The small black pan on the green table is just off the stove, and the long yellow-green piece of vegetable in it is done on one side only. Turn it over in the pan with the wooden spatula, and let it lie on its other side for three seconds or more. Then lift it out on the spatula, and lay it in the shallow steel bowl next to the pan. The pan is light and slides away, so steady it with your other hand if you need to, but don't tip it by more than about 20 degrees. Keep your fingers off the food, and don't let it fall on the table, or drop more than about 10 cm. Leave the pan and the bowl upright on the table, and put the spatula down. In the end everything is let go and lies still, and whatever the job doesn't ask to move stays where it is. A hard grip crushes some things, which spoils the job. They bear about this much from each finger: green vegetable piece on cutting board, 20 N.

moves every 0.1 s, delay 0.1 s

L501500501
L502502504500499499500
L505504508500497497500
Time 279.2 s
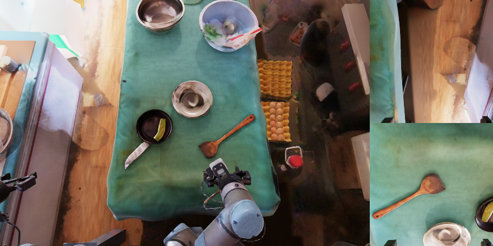C573 R537716274499587550400501495087 L358716270501588548400502498088

L509506514501494495500
L513510519501492493500
L517513525501489491500
L521516530501487489500
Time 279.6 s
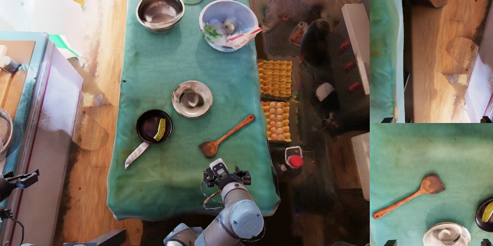C573 R537716274499587550400501495087 L359717273502587549400506494088

L525519535501485487500
L528523538501482486500
L532526541501480484500
L535530544501479482500
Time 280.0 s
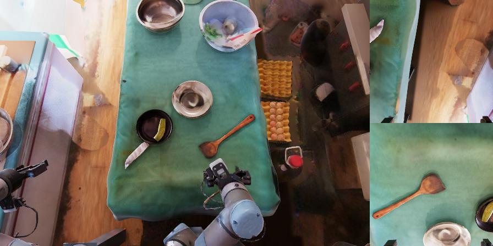C573 R537716274499587550400501495087 L364720279504587550402514483088

L538533545501477480500
L541537546500476478500
L544540545499474477500
L546543544499473476500
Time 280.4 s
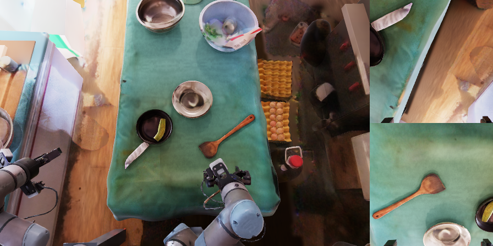C573 R537716274499587550400501495087 L374729291509585552412531464088

L548546543498472474500
L550549541498472473500
L551551538497471472500
L551554535496471472500
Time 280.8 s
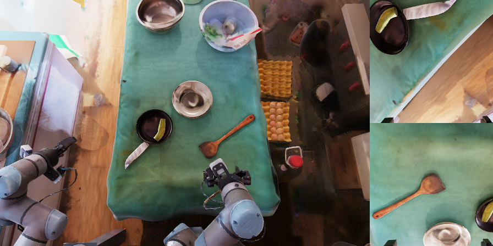C573 R537716274499587550400501495087 L385739302514583553431547445088

L552555531495471471500
L551557527494470470500
L551557523493470470500
L550558518492471470500
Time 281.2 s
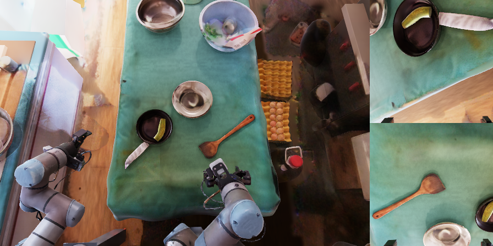C573 R537716274499587550400501495087 L398752310521581555460558429088

L549558514491471470500
L548557510490472470500
L546556506489472470500
L544555502489473470500
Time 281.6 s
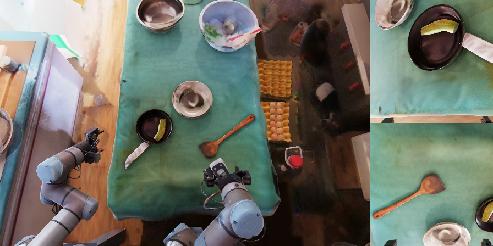C573 R537716274499587550400501495087 L409766314528579555493558419088

L542553498488474471500
L539551495488475472500
L537549492487476473500
L534546489487477474500
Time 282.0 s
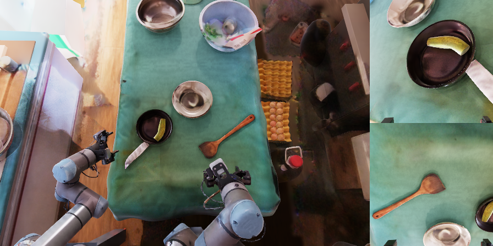C573 R537716274499587550400501495087 L420779314535577554525548416088

L531544488487478475500
L528540486487479476500
L525537485488480478500
L523534485488482479500
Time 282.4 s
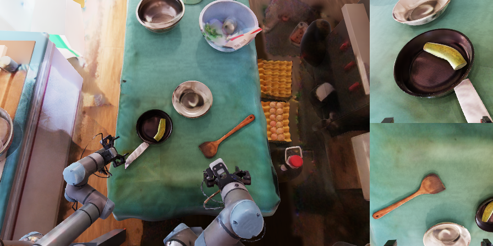C573 R537716274499587550400501495087 L427789311541574553549531419088

L520530485489484481500
L518527485490486483500
L515523486491487485500
L513520487492489487500
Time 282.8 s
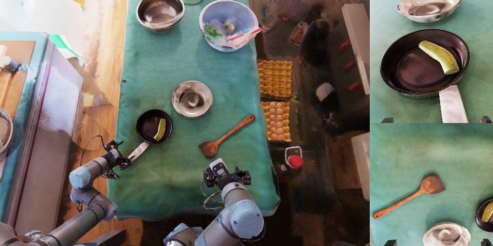C573 R537716274499587550400501495087 L432797307545572552564514425088

L510517489493491489500
L508513491494493491500
L506509493496495494500
L504506496497497496500
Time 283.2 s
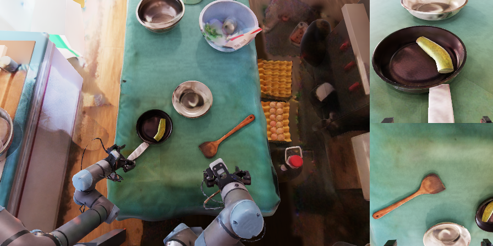C573 R537716274499587550400501495087 L435801305548571552571503430088

L502504497498498498500
L501502498
hold
hold
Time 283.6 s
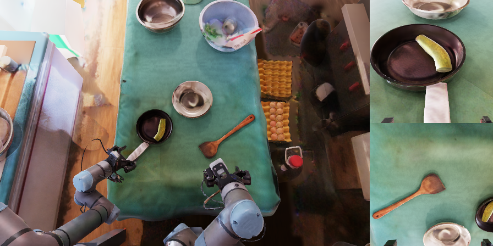C573 R537716274499587550400501495087 L435802304548571551573500431088

hold
R501500501
R502501503499497499500
R505502507498494498500
R509504511497490497500
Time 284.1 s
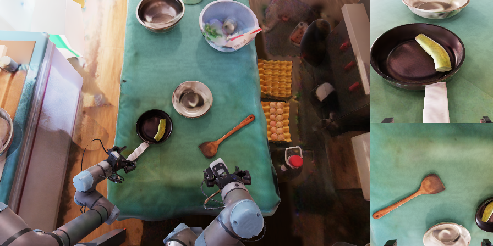C573 R537716274498587549400501495087 L436802304548571551573500431088

R513506516495486496500
R516509521494481495500
R519513526493477495500
R522516531492473494500
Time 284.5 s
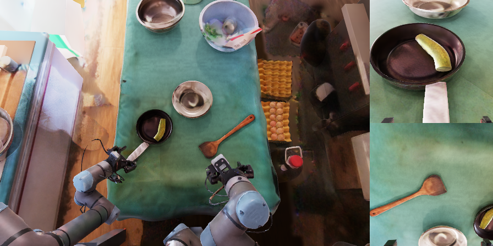C573 R540717278496589546401504484087 L436802304548571551573500431088

R525521536492469494500
R527526540491466494500
R529531544491462494500
R529537547491459494500
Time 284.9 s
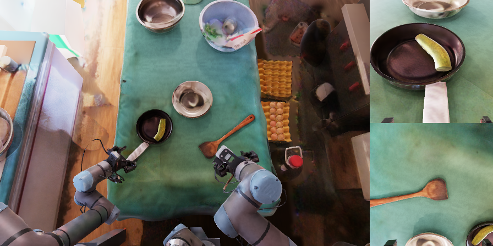C573 R546722286490592538409507460087 L436802304548571551573500431088

R530543550491457495500
R529550552492455496500
R528556553492453498500
R527562553492452499500
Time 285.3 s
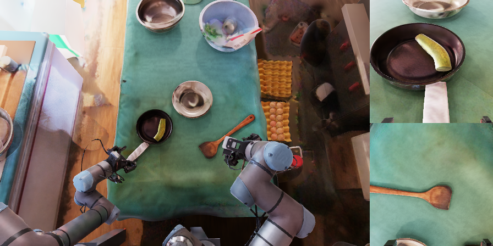C573 R553732298483595526429506430087 L436802304548571551573500431088

R525568553493451501500
R523573551494450502500
R520578549495450503500
R517582547495451505500
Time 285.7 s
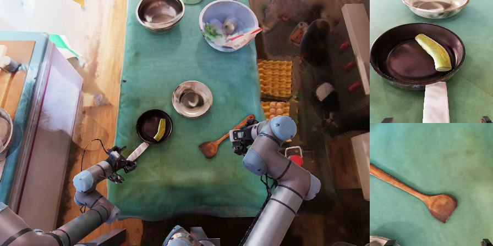C573 R559748311475596511462501407087 L436802304548571551573500431088

R514584544496452506500
R511586540496454507500
R508586536497456508500
R506584531498459509500
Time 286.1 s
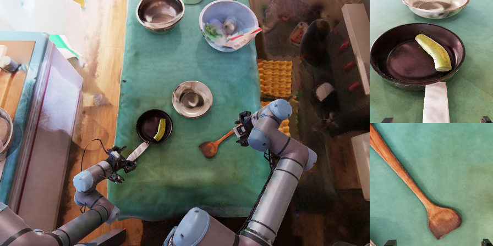C573 R563767321469595496502497400087 L436802304548571551573500431088

R503581527498462510500
R501576523498465510500
R500570519499468510500
R499562515499472509500
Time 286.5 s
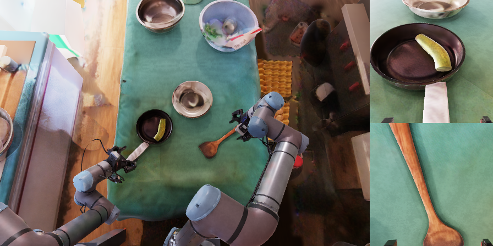C573 R564787328465592484534497406087 L436802304548571551573500431088

R499553511499477508500
R498543508500482506500
R499531506500487504500
R499520504500492503500
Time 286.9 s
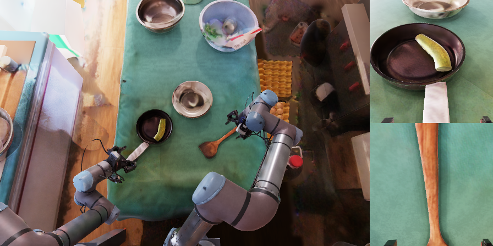C573 R564800331463590476553499415087 L436802304548571551573500431088

R500512502500495502500
R500506502
R500503501
hold
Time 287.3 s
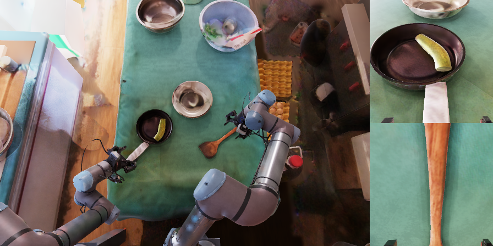C573 R564804332463589474557500418087 L436802304548571551573500431088

hold
hold
hold
hold
R496502497502500497460 L502504502500500500470
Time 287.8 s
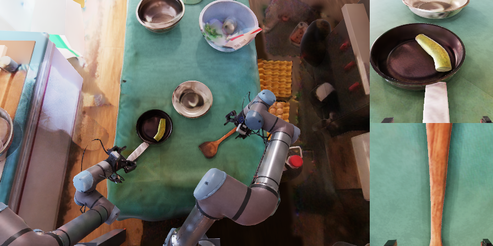C573 R564804332462589474558500418087 L436802304548571551573500431088

R493505494504500494460 L504509503500500500470
R490508492506500491460 L506513505500500500470
R488509491508500489490 L507516506
R488511491508500488460 L508517507500500500482
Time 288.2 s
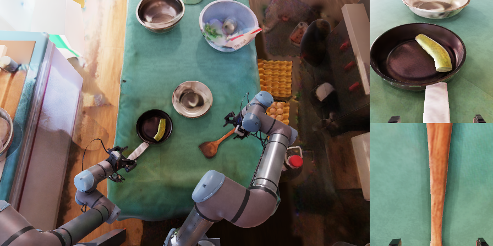C573 R563805331465590475558500418080 L436803304549571551573500431076

R489513491509500488472 L508516508
R492510493507500490487 L507513506
R493511494506500491489 L507512506
R494511495506500492492 L506512506
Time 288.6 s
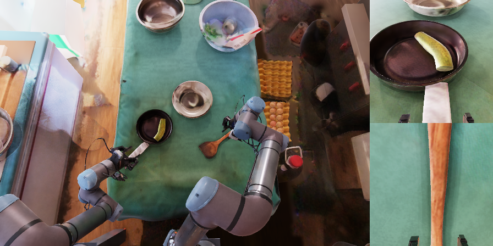C573 R560809329475595482558500419041 L438807306549571552573500431057

R495510496506500492500 L506511505
R496511497506500492500 L506511505
R497510497505500493500 L506510505
R497510497505500493500 L506510505
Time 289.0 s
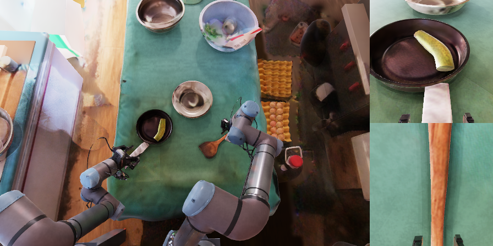C573 R558811329480597486558500419036 L439809308549571552573500431057

R498509498504500494500 L505509504
R498508498503500496500 L504508504
R499508498502501497500 L504508503
R499507498 L504507503
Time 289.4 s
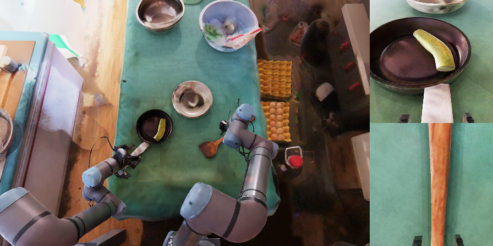C573 R558814328486598489558500419036 L441811309549571552573500431057

R499506498 L504507503
R499506499 L503506503
R499506499 L503506503
R499505499 L502505502
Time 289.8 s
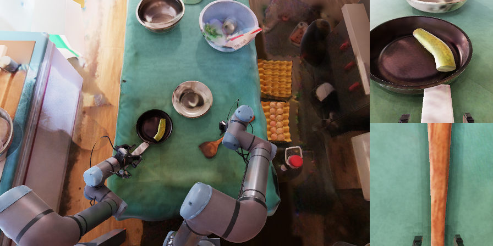C573 R558815328487599491558500418036 L441812310549571552573500431057

R499506499 L502505501
R499505499 L502505501
R499505499 L502505501
R500505498 L503505501
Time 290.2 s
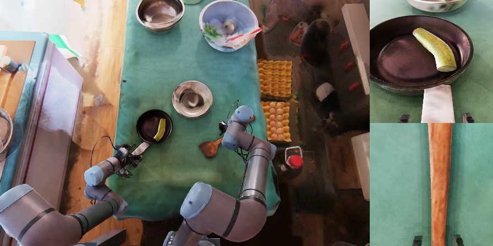C573 R557816328487599491558500418036 L442813310549571552573500431057

R500505498 L503504502
R500505498 L503504502
R500505499 L502504502
R500505499 L502505501
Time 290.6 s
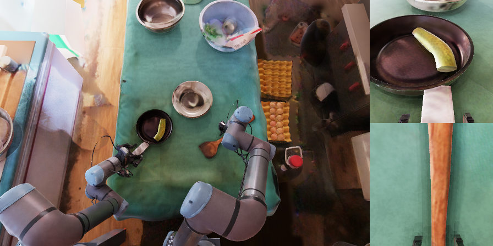C573 R557817328487599491558500418036 L442813311549571552573500431057

R500505499 L502505501
R500504499 L502505501
R500504499 L502504501
R500504499 L502504501
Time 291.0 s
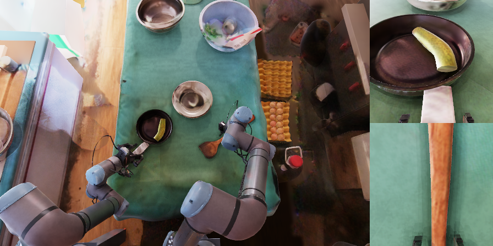C573 R557818328487599491558500418036 L443814311549571552573500431057

R500503499500500500464 L501503501500500500460
R500502499500500500464 L501503500500500500460
R500502499500500500464 L501503500500500500460
L501502500
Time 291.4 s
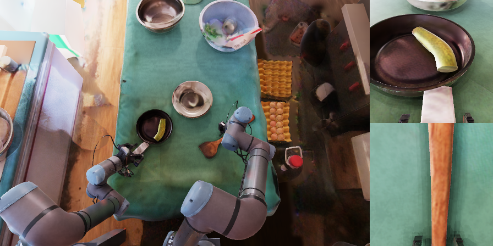C573 R557819328487599491558500418032 L443815312549570552573500431052

R500501498500500500472 L501502499500500500460
R500501499500500500482 L500502499499500500462
R500501499500500500482 L500501499499500500462
R500501499500500500482 L500501499499501500462
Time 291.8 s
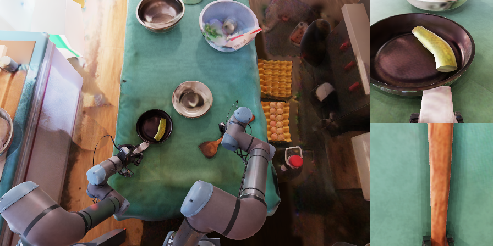C573 R557819328487599491558500418018 L443815312549570552573500431038

hold
hold
hold
hold
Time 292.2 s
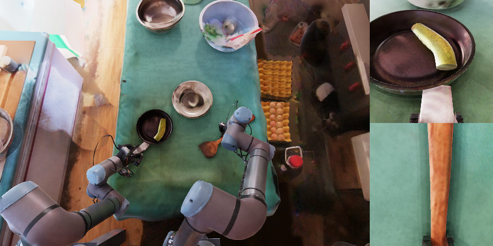C573 R557819328487599491558500419018 L443816311549571551572499431038

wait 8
R500478499
R500456499
R500433499
R501416501
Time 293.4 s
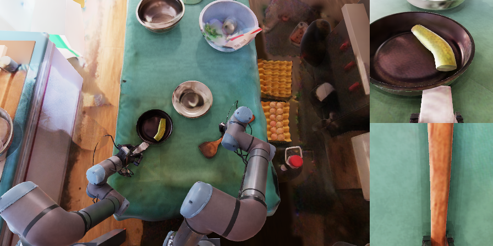C573 R557816327487599490558500419018 L443815311549571551572499431038

R500432500
R500451500
R500471500
R500484500
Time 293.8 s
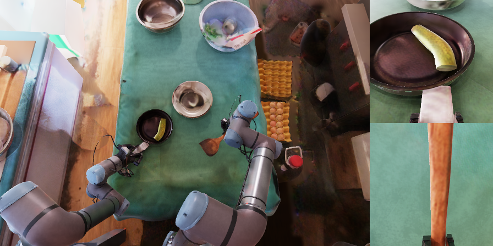C573 R557800327487599490558500419018 L443815311549571551572499431038

R500491500
R501494501
R501496501
R501498501
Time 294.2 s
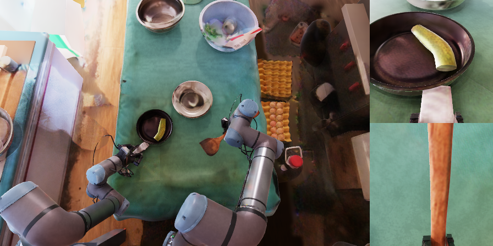C573 R557797327487599491558500419018 L443815311549571551572499431038

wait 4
R498501501500499500490
R492501505501495500490
R483501511502489501490
R471500519504481501490
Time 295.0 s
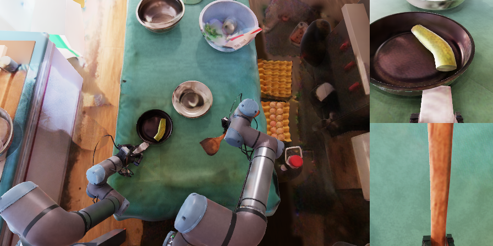C573 R557796328487599491559500419018 L443815311549571551572499431038

R458500527505473502490
R445500533507466502490
R432499538508459503490
R419499542510453503490
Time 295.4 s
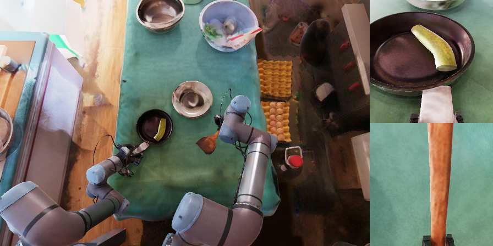C573 R548796334488599493574504433018 L443815311549571551572499431038

R407499543511448503490
R396499543512443503490
R386499541513439503490
R377498537513437503490
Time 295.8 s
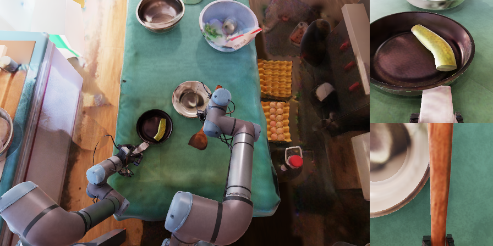C573 R527796344488599496595510469018 L443815311549571551572499431038

R371498533514435503490
R399499523510450502490
R396499518511450502490
R393499513511449502490
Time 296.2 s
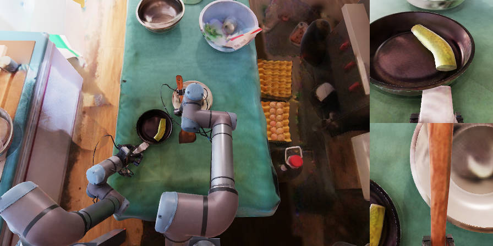C573 R499795353486599501597513520018 L443815311549571551572499431038

R383499509512445502490
R376499505513442502490
R375499500513443502490
R379499495512445502490
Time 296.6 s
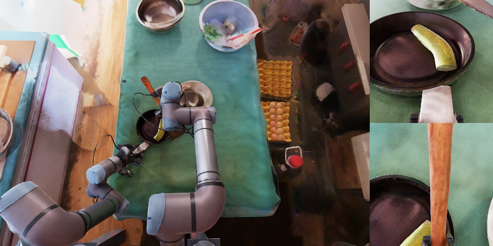C573 R473794356484599504579510561018 L443815311549571551572499431038

R387499491512450502490
R398499488511455501490
R413499487509462501490
R430500487507469501490
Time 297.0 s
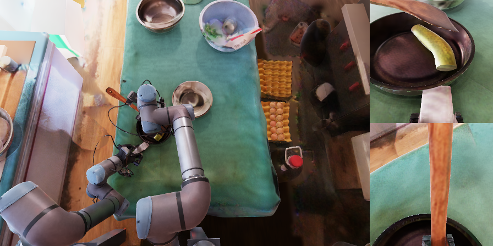C573 R446794355480598506546504589018 L443815311549571551572499431038

R449500490505478501490
R467501493503486501490
R480501495502492500490
R489502497501495500490
